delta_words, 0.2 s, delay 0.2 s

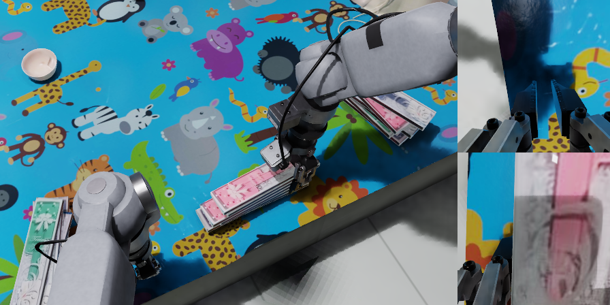R 110 998 515, -13 99 -10, -55 1 83, 50. L -136 993 335, 10 99 6, -45 -1 89, 14. Camera 1015, 0 86 50, 100 0 0

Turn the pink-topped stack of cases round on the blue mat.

R left 6 up 11 away 5 tipaway 1 ccw 1 tipleft 1 close 10 L left 2 tipaway 0 open 1
